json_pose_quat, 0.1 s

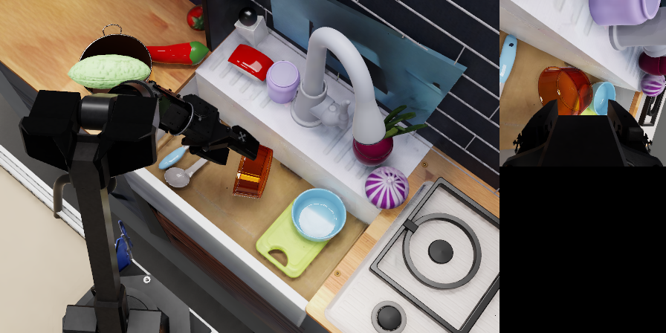R 270 60 16, 32 -63 -71, 33 -63 70, 56. Camera 23 -169 861, 27 22 -94, 64 -77 0
{"arm": {"position": [0.270, 0.060, 0.016], "rotation": [0.370, 0.898, 0.221, 0.088], "gripper": 0.056}}

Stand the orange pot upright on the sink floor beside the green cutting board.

{"arm": {"position": [0.277, 0.048, 0.004], "rotation": [0.366, 0.902, 0.213, 0.084]}}
